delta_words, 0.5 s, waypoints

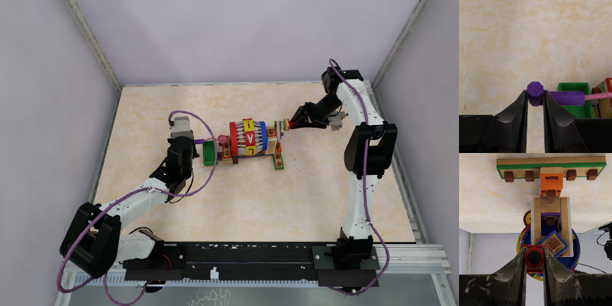R 199 818 581, -50 86 -5, 8 -1 -100, 17. L -176 806 520, -7 29 95, 100 -1 8, 16. Camera 959, -3 87 50, 100 4 0

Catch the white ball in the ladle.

R right 1 up 6 near 4 tipaway 0 close 13 L right 0 close 15
